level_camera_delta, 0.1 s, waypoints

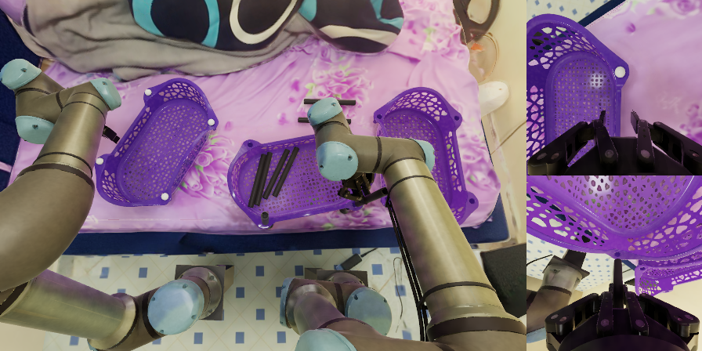R 284 740 136, 51 71 -49, 69 1 73, 19. L -539 814 363, 11 99 -6, -89 13 45, 50. Camera 933, -1 96 26, 100 1 0

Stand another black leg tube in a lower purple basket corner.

R500500500500500500481 L499501499500500500499
